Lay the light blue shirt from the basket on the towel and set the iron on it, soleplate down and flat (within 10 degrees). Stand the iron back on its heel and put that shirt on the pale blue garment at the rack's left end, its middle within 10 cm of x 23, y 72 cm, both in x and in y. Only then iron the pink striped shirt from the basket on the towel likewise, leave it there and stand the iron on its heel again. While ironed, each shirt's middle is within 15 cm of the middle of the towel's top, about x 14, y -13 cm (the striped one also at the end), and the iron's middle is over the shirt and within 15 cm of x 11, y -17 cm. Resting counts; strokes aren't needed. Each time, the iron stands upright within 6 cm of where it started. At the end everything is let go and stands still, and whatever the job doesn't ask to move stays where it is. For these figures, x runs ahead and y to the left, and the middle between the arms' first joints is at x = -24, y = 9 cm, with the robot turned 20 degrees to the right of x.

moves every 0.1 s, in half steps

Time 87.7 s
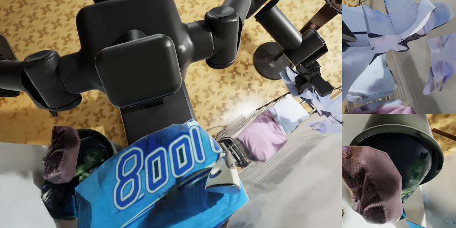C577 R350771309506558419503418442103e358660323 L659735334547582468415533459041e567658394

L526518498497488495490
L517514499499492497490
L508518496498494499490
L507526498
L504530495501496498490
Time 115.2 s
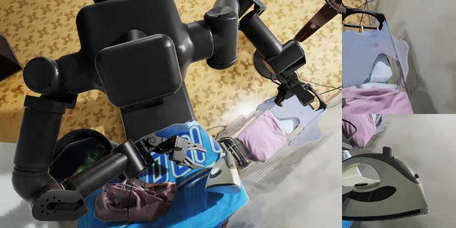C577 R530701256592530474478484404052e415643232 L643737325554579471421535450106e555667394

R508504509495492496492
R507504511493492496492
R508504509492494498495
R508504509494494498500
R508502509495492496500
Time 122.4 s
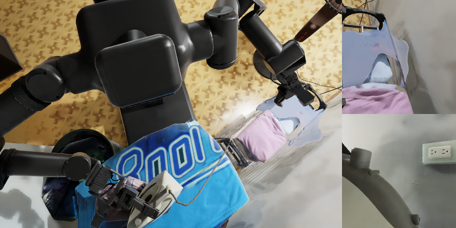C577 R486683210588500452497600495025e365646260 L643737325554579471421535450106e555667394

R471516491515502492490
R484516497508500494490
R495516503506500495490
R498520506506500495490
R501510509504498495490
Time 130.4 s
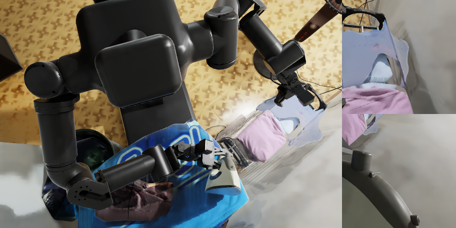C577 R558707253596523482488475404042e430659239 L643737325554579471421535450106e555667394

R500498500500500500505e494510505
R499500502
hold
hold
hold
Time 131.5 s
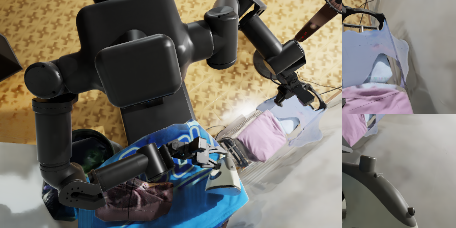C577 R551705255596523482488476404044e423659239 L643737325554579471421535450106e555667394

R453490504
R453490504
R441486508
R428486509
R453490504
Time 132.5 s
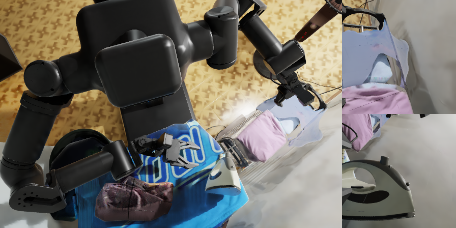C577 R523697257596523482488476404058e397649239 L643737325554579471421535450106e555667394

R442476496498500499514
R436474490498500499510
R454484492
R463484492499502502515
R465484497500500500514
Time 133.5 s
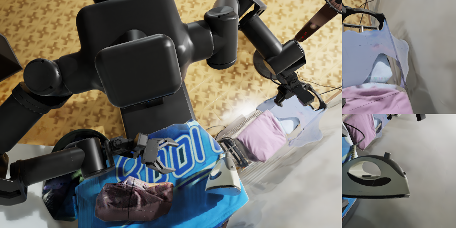C577 R505689256596523482488476404084e376641247 L643737325554579471421535450106e555667394

R488494498
R490494497
R490494497
R490496499
R490496499
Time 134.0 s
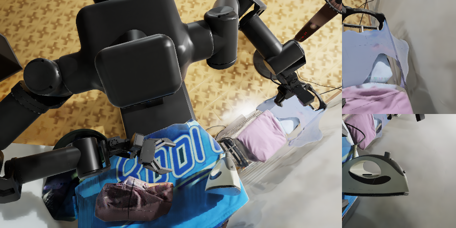C577 R503688256596523482488476404084e374639249 L643737325554579471421535450106e555667394

R494498498
hold
hold
hold
hold
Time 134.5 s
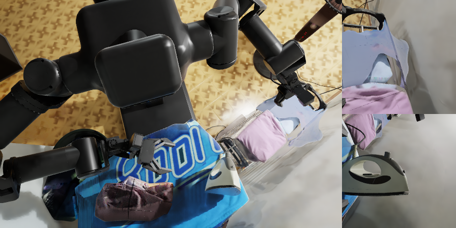C577 R502688256596523482488476404084e373639249 L643737325554579471421535450106e555667394

hold
hold
hold
hold
hold
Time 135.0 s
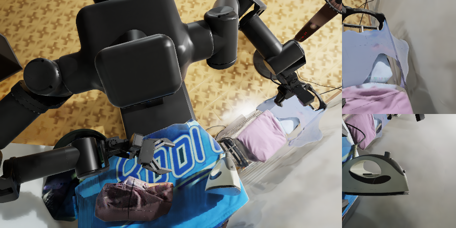C577 R502688256596523482488476404084e373639249 L643737325554579471421535450106e555667394

hold
hold
hold
hold
hold
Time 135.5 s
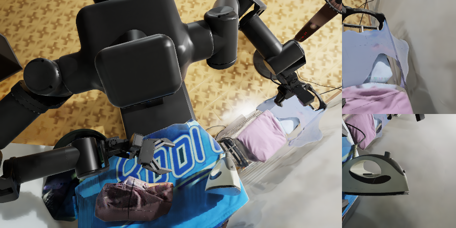C577 R502688255596523482488476404084e373639249 L643737325554579471421535450106e555667394

done
